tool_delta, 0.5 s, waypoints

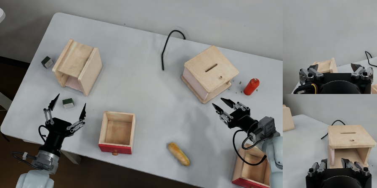R 276 997 410, -47 49 74, 84 -1 54, 39. L -225 903 381, 27 5 96, 93 23 -28, 90. Camera 1094, 0 91 41, 100 0 0

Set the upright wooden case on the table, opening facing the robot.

R499499555504498499499 L500499501500500500500
